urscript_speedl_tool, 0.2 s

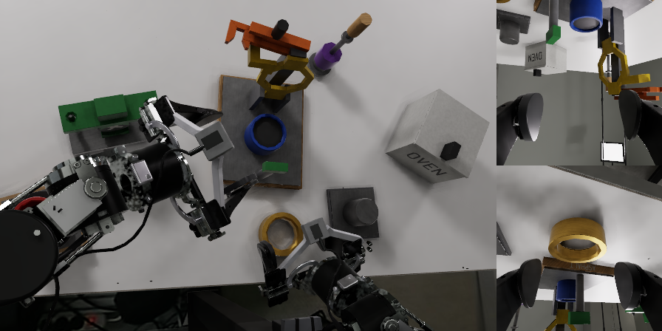R 233 657 9, -19 80 57, -95 0 -32, 83. L 107 506 114, 78 47 42, -47 0 88, 80. Camera 707, 24 95 18, 97 -25 0

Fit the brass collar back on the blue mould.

speedl(in_tool([-0.001, 0.000, 0.000, -0.02, 0.00, -0.01]), a=5) # right
rq_move(1) # right
speedl(in_tool([0.000, 0.000, 0.000, 0.00, 0.00, 0.00]), a=5) # left
rq_move(12) # left
